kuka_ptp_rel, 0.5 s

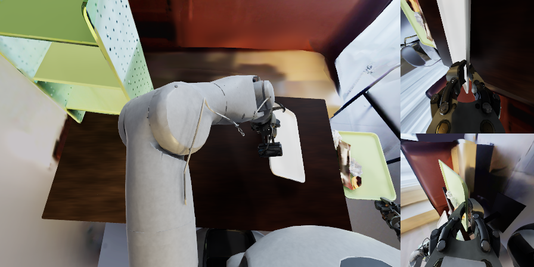R joints -108 -81 143 -79 4 -2 50, 238 -554 -20, 87 -5 -49, -49 0 -87, 5. L joints 153 83 -134 -78 93 -15 31, 442 -44 172, -1 -47 -89, 3 88 -47, 5. Camera 138 215 866, 39 -2 -92, 1 -100 3

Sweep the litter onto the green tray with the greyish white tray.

R: GRIP(0.0)
L: PTP_REL {A1 2.65, A2 -4.51, A3 6.68, A4 17.41, A5 8.89, A6 11.67, A7 19.35}
L: GRIP(0.0)
